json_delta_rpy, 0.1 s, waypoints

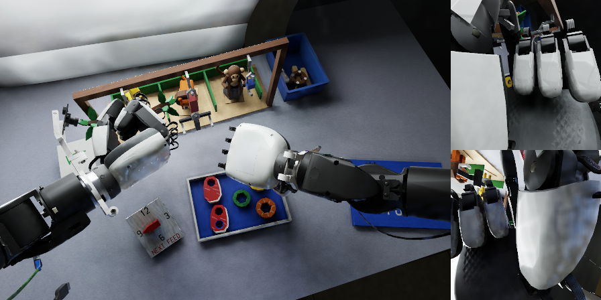R 389 -74 67, -1 1 -100, -67 -74 0, 42, tips 22 108 81, 26 43 89, 23 74 8, 41 72 -2, 58 70 -13. L 515 132 178, 84 5 -55, 3 -100 -3, 11, tips 35 -90 67, 36 -56 74, 15 -76 6, 30 -74 -6, 46 -72 -18. Camera 225 27 636, 36 -7 -93, -20 -98 0

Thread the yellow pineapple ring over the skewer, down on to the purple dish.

{"right": {"position": {"x": 0.1, "y": -0.2, "z": 0.0}, "rotation": {"roll": -0.4, "pitch": -0.3, "yaw": 0.1}, "grip": 0.50, "thumb": {"thumb_x": 0.1, "thumb_y": -1.0, "thumb_z": -0.1}, "index": {"index_x": 0.1, "index_y": 0.9, "index_z": -0.3}}, "left": {"position": {"x": 0.2, "y": 1.6, "z": -1.6}, "rotation": {"roll": 0.2, "pitch": 0.1, "yaw": 0.2}, "grip": 0.24, "thumb": {"thumb_x": 0.4, "thumb_y": -1.4, "thumb_z": 0.0}, "index": {"index_x": 0.1, "index_y": 1.3, "index_z": 0.5}, "ring": {"ring_x": -0.1, "ring_y": 0.0, "ring_z": -0.1}}}
